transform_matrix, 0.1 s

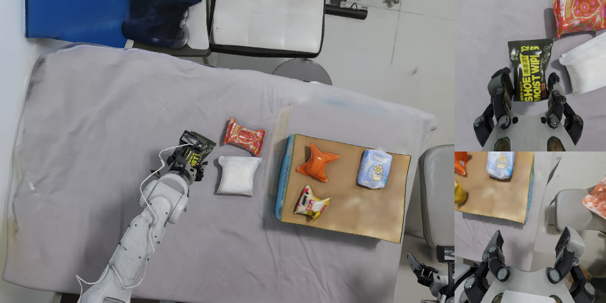R 397 -406 248, 56 10 -82, 17 -98 -1, 109. L 527 244 68, 50 -12 -85, -31 -95 -4, 69. Camera 509 142 1334, 4 0 -100, 19 -98 0
right matrix: 0.808 0.173 0.564 0.397 0.139 -0.985 0.104 -0.406 0.573 -0.006 -0.819 0.248; gripper: 0.109
left matrix: 0.807 -0.308 0.504 0.527 -0.285 -0.950 -0.124 0.244 0.517 -0.043 -0.855 0.068; gripper: 0.069

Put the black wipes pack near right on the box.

right matrix: 0.807 0.172 0.565 0.397 0.137 -0.985 0.105 -0.406 0.575 -0.007 -0.818 0.248
left matrix: 0.799 -0.306 0.518 0.531 -0.283 -0.951 -0.125 0.245 0.531 -0.046 -0.846 0.083; gripper: 0.028
